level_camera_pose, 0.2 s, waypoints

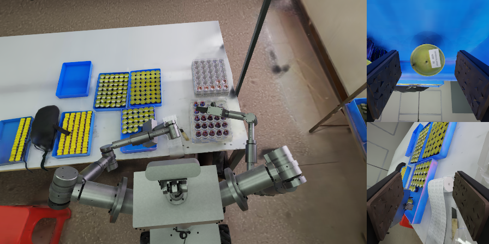R 79 1133 677, -87 33 38, 46 82 34, 46. L -313 1273 544, -76 65 -6, 8 1 -100, 50. Camera 1315, -2 89 46, 100 2 0
R520783419413533538546582534046 L422818386424565494508501400050

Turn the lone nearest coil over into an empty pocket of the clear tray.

R520783419413532538546582534044 L419821386424565495508501400051
